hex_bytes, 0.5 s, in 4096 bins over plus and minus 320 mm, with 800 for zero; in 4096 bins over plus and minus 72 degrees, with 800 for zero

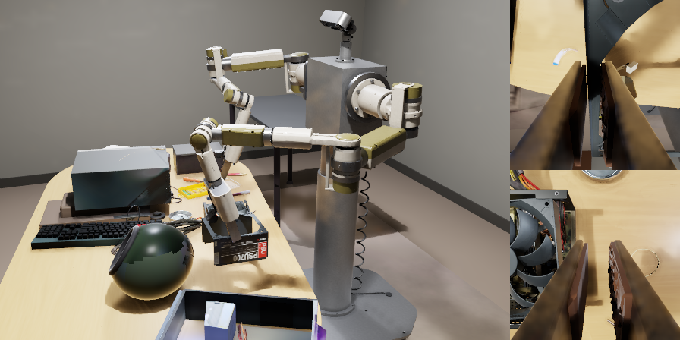R -122 714 1895, -34 94 -2, -15 -3 99, 12. L -56 685 1348, 29 95 8, -31 1 95, 8. Camera 888, 0 34 94, 100 0 0

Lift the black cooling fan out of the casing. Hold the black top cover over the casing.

74D6DF8E385080A7A6C30800800800800800800FFF
